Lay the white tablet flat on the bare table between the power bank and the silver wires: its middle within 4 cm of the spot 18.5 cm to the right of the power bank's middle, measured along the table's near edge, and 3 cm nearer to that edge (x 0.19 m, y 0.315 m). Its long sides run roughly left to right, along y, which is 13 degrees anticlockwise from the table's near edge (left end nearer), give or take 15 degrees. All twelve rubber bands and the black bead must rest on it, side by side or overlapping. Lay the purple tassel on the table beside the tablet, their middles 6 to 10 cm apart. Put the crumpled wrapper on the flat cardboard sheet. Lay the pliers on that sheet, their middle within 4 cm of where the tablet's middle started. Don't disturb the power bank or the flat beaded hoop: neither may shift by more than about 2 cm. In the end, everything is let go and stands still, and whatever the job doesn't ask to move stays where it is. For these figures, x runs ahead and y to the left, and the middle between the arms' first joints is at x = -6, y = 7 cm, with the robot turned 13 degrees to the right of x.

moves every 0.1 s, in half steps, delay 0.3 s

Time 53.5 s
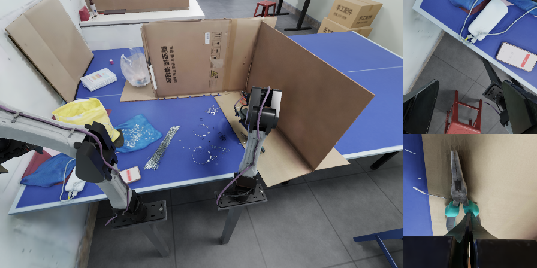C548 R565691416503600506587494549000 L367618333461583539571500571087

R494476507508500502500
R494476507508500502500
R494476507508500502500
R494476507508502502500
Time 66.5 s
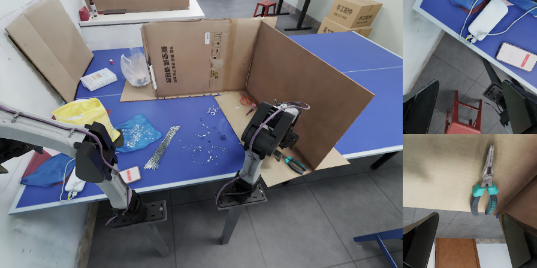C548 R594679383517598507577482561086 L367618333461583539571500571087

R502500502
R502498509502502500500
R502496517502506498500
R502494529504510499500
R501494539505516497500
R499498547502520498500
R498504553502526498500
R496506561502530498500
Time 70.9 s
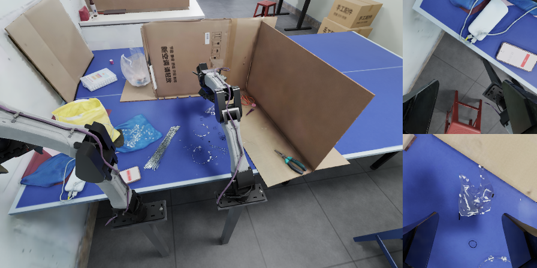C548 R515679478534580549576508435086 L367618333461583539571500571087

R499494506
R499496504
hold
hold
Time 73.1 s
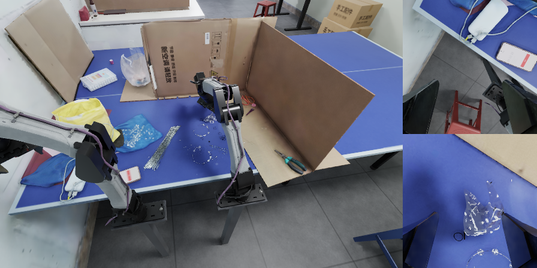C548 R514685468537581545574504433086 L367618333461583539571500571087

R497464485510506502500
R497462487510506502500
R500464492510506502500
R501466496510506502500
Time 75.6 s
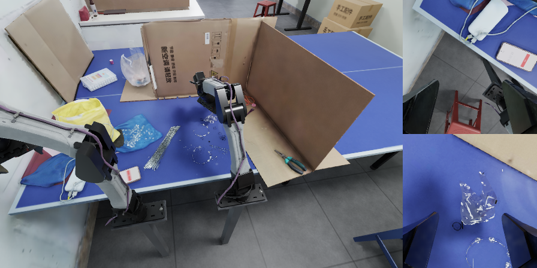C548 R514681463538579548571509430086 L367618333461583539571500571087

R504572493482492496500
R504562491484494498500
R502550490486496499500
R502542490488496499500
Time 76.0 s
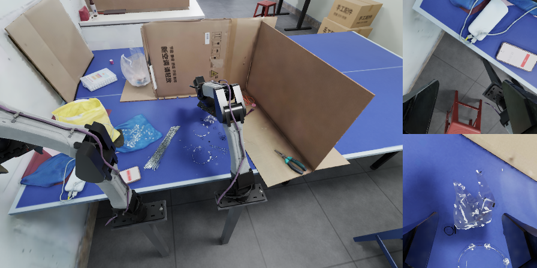C548 R514688462538580546574503433086 L367618333461583539571500571087

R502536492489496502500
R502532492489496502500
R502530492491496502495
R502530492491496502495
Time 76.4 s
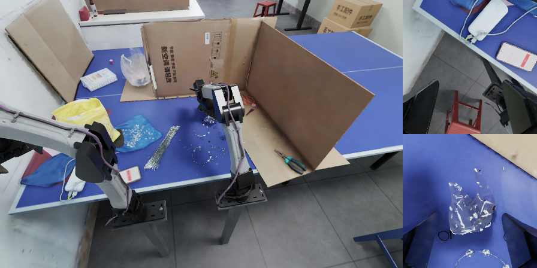C548 R514692462539581544575500433086 L367618333461583539571500571087

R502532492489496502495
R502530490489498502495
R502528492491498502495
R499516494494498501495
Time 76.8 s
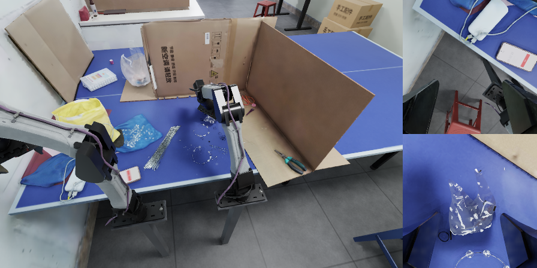C548 R514692462539581544575500434081 L367618333461583539571500571087

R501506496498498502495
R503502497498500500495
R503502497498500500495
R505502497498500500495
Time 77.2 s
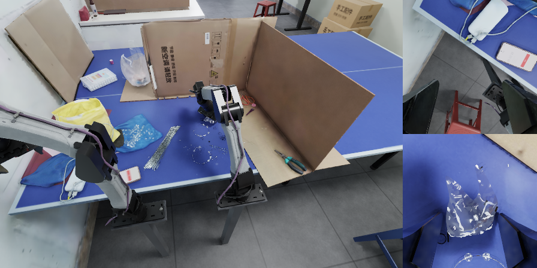C548 R514695461538582542576498435075 L367618333461583539571500571087

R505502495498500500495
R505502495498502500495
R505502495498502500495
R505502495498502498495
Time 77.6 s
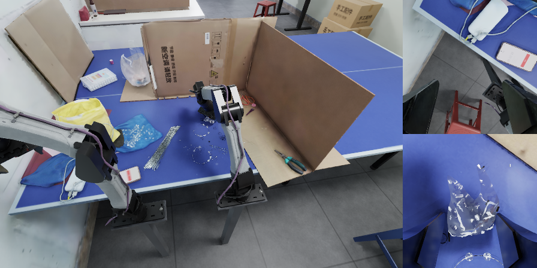C548 R513695461537583542576499435068 L367618333461583539571500571087

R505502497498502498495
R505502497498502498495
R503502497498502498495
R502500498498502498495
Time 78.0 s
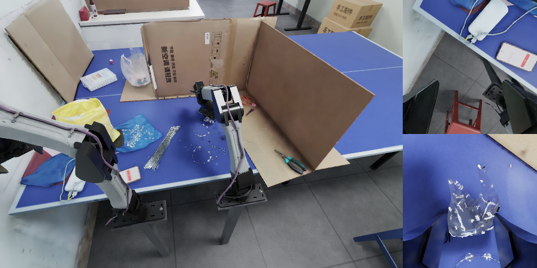C548 R513695461537583542576499435061 L367618333461583539571500571087

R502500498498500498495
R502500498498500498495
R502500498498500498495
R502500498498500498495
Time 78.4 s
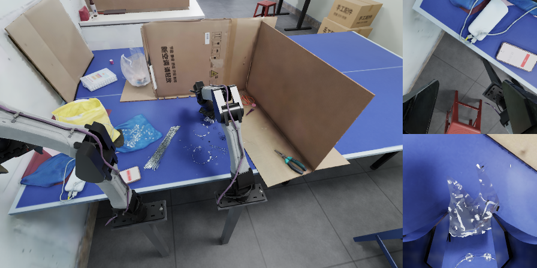C548 R514695461537583542576499435054 L367618333461583539571500571087

R502500498498500498495
R502494500500500500508
R502486502502500500500
R501472504506500501500
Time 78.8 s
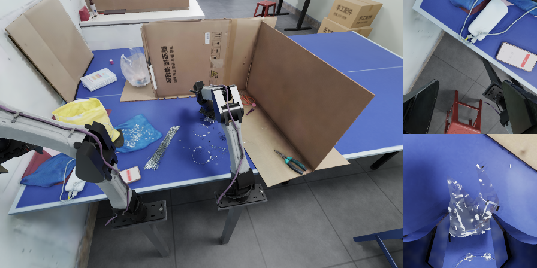C548 R514695461537583542576499435053 L367618333461583539571500571087

R500456508510500502500
R497430512516500504500
R496402516521500507500
R496404516521500507500
R495408521523500507500
R492420525523500507500
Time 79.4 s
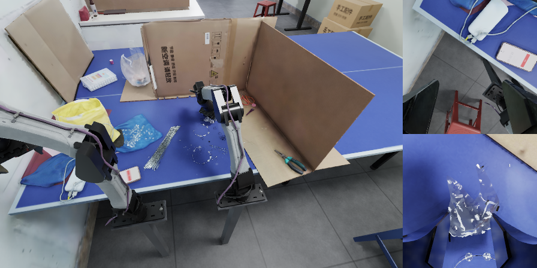C548 R514695461537583542576498435053 L367618333461583539571500571087

R493430523521500507500
R493434523521500507500
R493438521519500506500
R494452517515500506500
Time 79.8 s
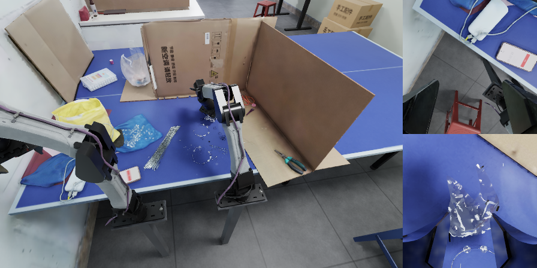C548 R514691460537583542576499435053 L367618333461583539571500571087

R495476513510500502500
R498496510
R498504508
R499504506
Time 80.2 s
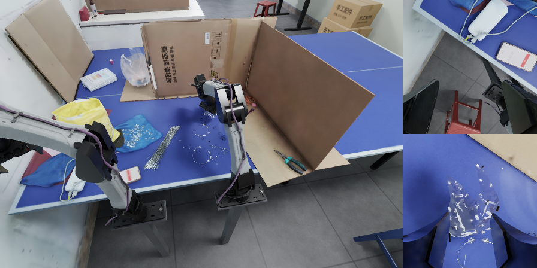C548 R514683462535581547576505435053 L367618333461583539571500571087

R499504504
R500506502
R500506500
R500506500
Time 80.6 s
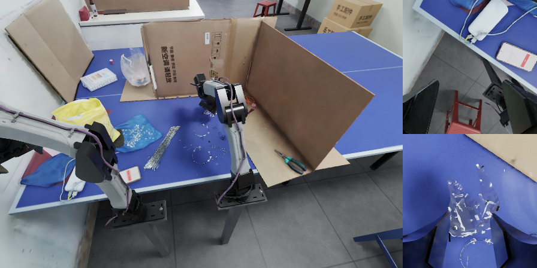C548 R513683463535580549576507435053 L367618333461583539571500571087

R500506498
R498506498
R500506500
R498506498
R498506500
R521506509498490498500
R541506518498480498500
R564506525498470498500
R571504529498464500500
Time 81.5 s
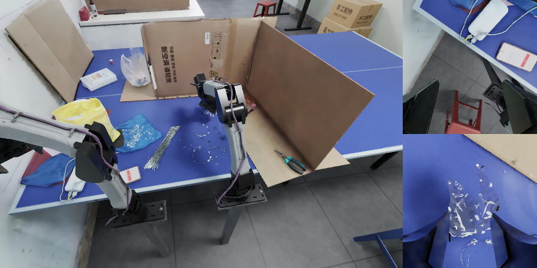C548 R514682463535579550576507435053 L367618333461583539571500571087

R564490535500456500500
R552478541503450503500
R545472543505448503500
R546474539505448503500
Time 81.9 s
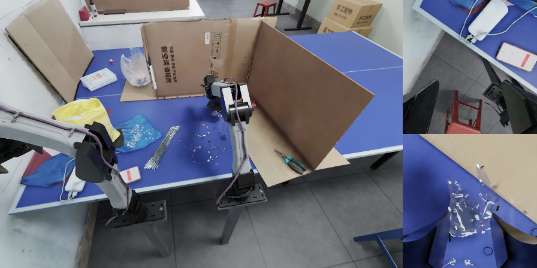C548 R526687466534580549582501442053 L367618333461583539571500571087

R548476540505446503500
R548478542505446503500
R547480546505446503500
R546478552507446504500
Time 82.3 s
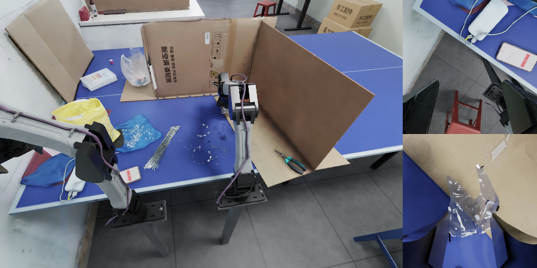C548 R539686471526580554591498459053 L367618333461583539571500571087

R519504543503456505500
R495538523496468507500
R475556509492478508500
R468556507491482510500
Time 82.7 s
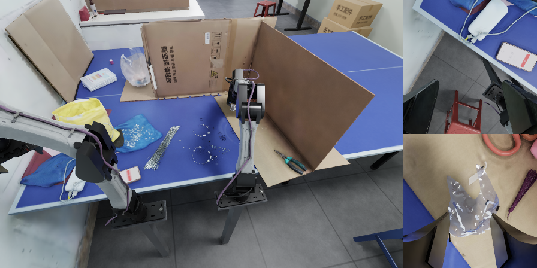C548 R552683475517579559597497476053 L367618333461583539571500571087

R470540507496486509500
R471530510498488510500
R473522510500490510500
R473520510500490510500
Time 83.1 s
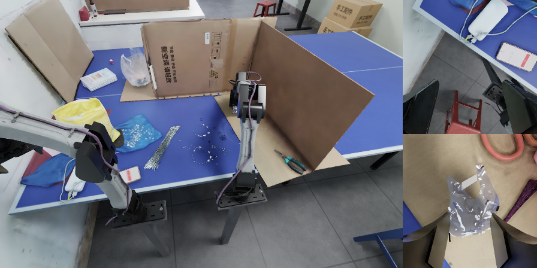C548 R554689475514582556598495483053 L367618333461583539571500571087

R473518512500492510523
R473514512502492511523
R473512512502492511514
R473508512502492511500
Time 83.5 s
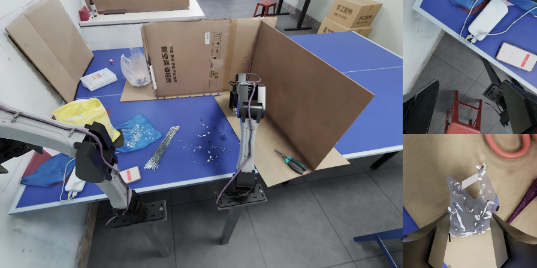C548 R554691475513583554599495484057 L367618333461583539571500571087

R472508514502492511500
R476506513502492509500
R481492512505494505500
R490478510507496504500
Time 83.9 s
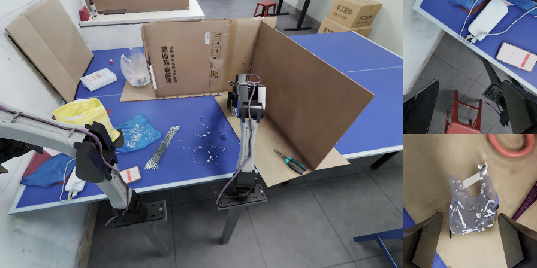C548 R553692475512583554599496485076 L367618333461583539571500571087

R495458511510498500500
R501442513515500499500
R503424513517500498500
R503404515521500499500
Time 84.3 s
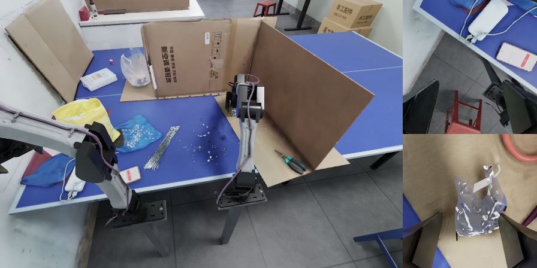C548 R550693476507583555599499488076 L367618333461583539571500571087

R521404515525514498495
R540408513530526495495
R561422512532540493495
R578442501530550493495
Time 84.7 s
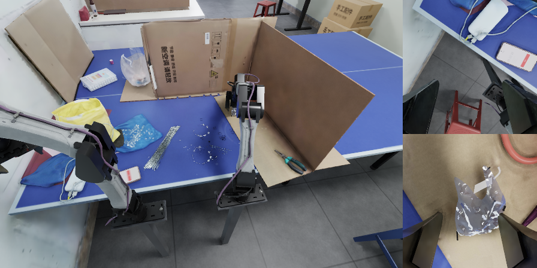C548 R550691477507582556599500488075 L367618333461583539571500571087

R591452498529556490495
R599452498529560490495
R582444500527550490495
R576438501527546490495
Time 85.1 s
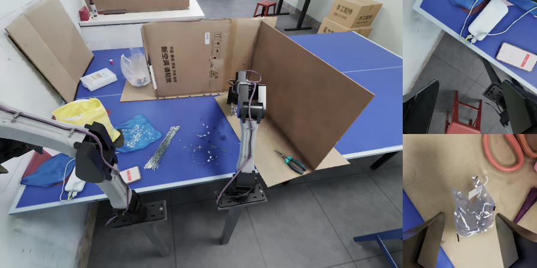C548 R553686479514576563597501477067 L367618333461583539571500571087

R570438500527542492495
R569442495525540491495
R565444492523538491495
R560444491520534492495
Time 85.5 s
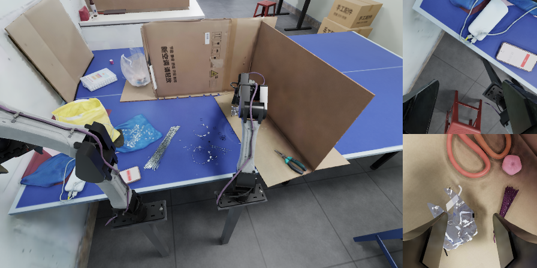C548 R562687480529571565591501459060 L367618333461583539571500571087

R554446490518532492495
R552446489518530492495
R552450487516530491495
R553452485516528491495
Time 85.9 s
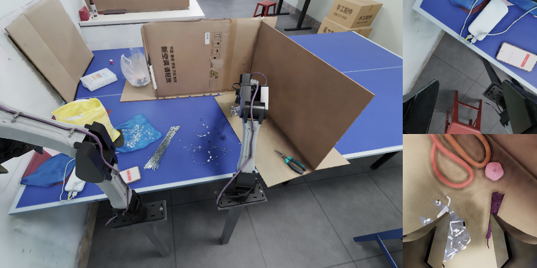C548 R567686481537567565586502449053 L367618333461583539571500571087

R551454485514526493495
R544456486512522492495
R538456486512518494495
R532458487510516494495
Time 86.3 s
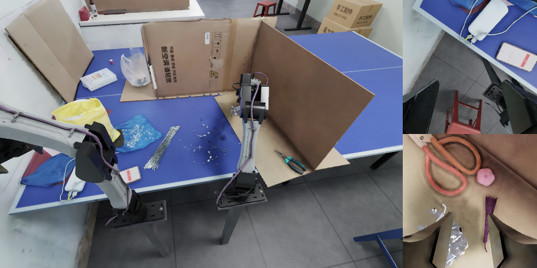C548 R569684481543564564582503443046 L367618333461583539571500571087

R530458486510516494495
R530458484510516494500
R530458486510514494500
R527460488507512495500
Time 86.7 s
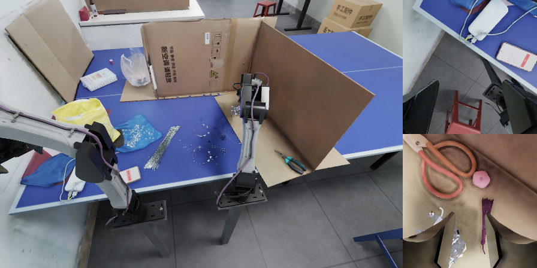C548 R571684481544563564580504440039 L367618333461583539571500571087

R520466494507508495500
R511482496505504497500
hold
R497510497
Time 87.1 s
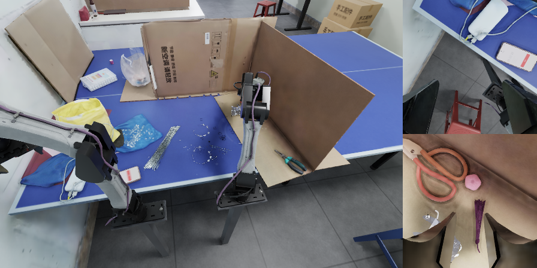C548 R574680480549560563577504437037 L367618333461583539571500571087

R496510499
R496506501
R496506501
R496506501
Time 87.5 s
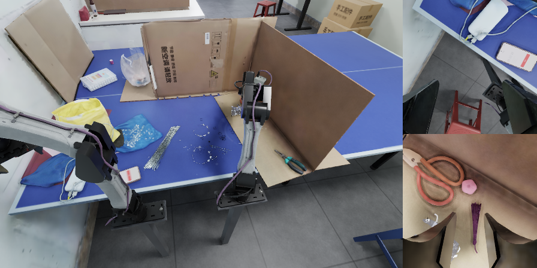C548 R575678480551558563576504435037 L367618333461583539571500571087

R496506501
R498506500
R498506500
R498506500
R497536493486502507500
R497566485475504513500
R495570485475504513500
R495580487475502511500
R494586482475500509500
R497576487480500508500
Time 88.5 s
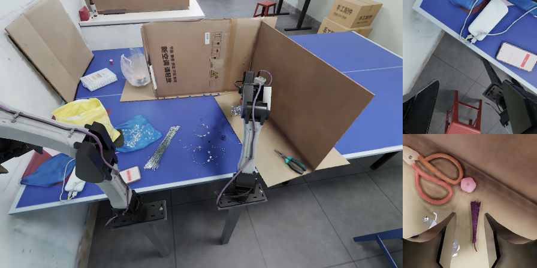C548 R575680479550561561575504434037 L367618333461583539571500571087

R496564491484500509500
R497550495488500508500
R497540497490500506500
R498536500490500506500
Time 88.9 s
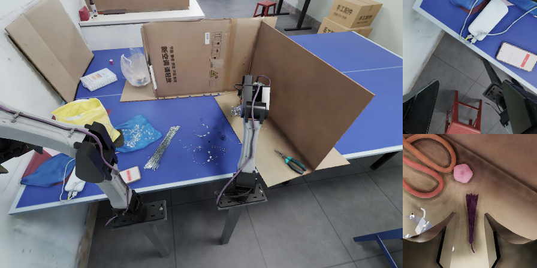C548 R575688477549567555575499434037 L367618333461583539571500571087

R498534500492498506500
R498532500492498506494
R498532498492498506494
R498532498493498505488
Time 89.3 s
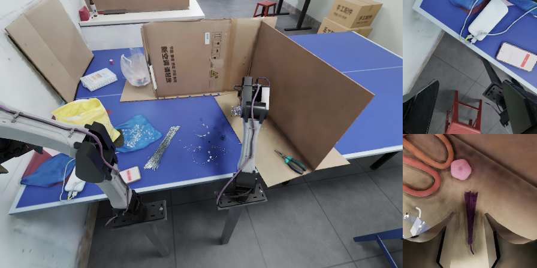C548 R574691477549568554575499433037 L367618333461583539571500571087

R498532498493500505488
R498528498493500505488
R497518497495500505488
R497516493493500503489
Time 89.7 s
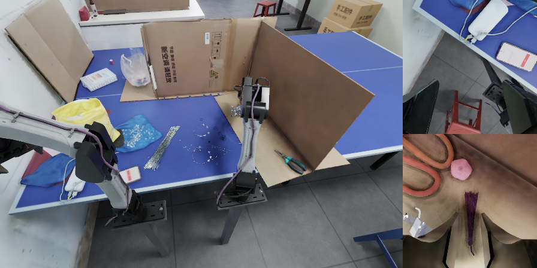C548 R575692477549569553575499434025 L367618333461583539571500571087

R495516493493498503492
R494516492493498503493
R495516493496498501495
R496516491496500501495
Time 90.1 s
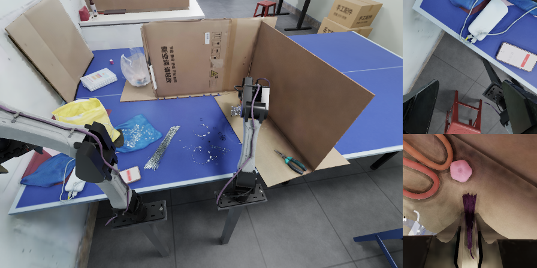C548 R575692477548570553574499433012 L367618333461583539571500571087

R497508493498500502504
R497500495
R497486497502500500500
R498470500504500499500
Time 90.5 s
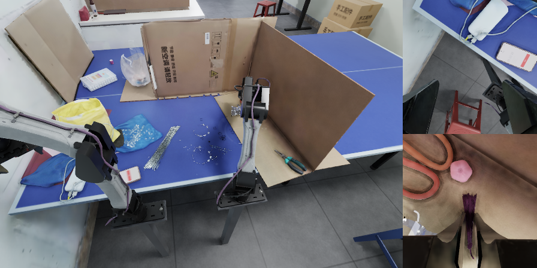C548 R575692477548570553574499433011 L367618333461583539571500571087

R499438504511500498500
R498406508517500498500
R499408506517500498500
R499410506517500498500
R502410511519500496500
R503410513519500496500
R503410515522500495500
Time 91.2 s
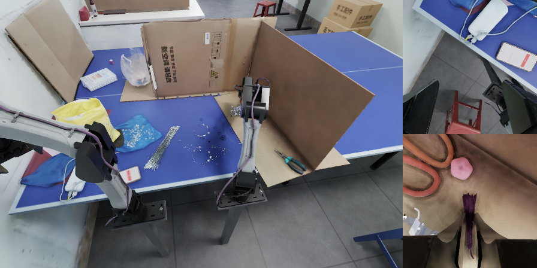C548 R574692477547571552575499434011 L367618333461583539571500571087

R503410515522500495500
R503416513520500494500
R505434513517500496500
R504460511511502496500
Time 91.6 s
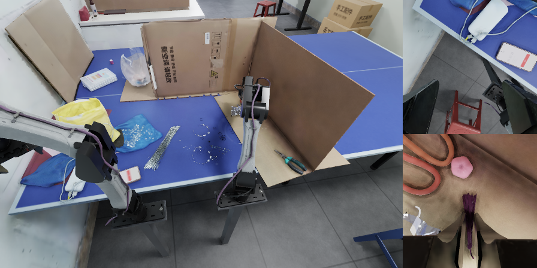C548 R574690476547571553575500434011 L367618333461583539571500571087

R503486507507502497500
hold
R504502501
R504500501
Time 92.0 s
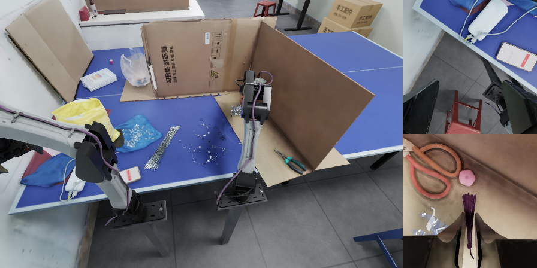C548 R574681478547566558575504434011 L367618333461583539571500571087

R504498501
R504500501
hold
hold
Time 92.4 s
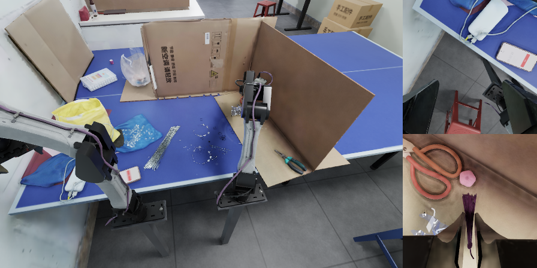C548 R574681478548566558575504434011 L367618333461583539571500571087

hold
hold
hold
R473494492500490500500
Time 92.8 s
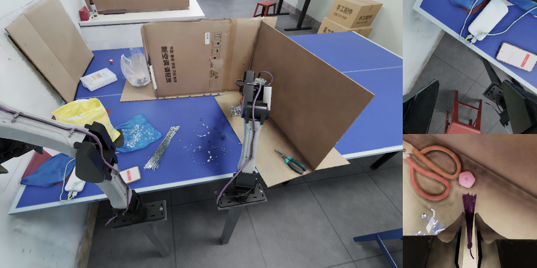C548 R575681478548565558575504434011 L367618333461583539571500571087

R444486483500478500500
R425478477500472500500
R406464480504462501500
R398458487508458502500
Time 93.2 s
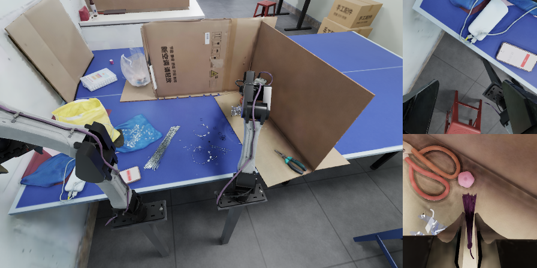C548 R574682477548566558575503434011 L367618333461583539571500571087

R399464485506456501500
R397476483504456501500
R396484480502456502500
R395490476500456502500
